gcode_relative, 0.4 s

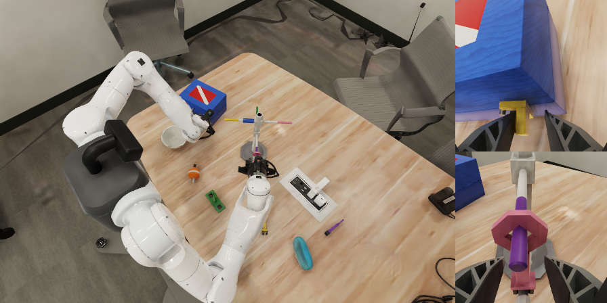R 476 -74 136, 57 65 -50, 75 -66 0, 38. L 453 276 65, 51 50 -70, 29 -87 -41, 25. Camera 44 -447 1146, 31 41 -86, 79 -61 0

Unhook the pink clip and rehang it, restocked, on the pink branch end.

T1 G91 G1 X-0.3 Y-0.6 Z0.4 A0.0 B0.2 C0.0 S0.0
T2 G91 G1 X3.2 Y-10.8 Z-13.2 A10.5 B3.6 C0.2 S24.4
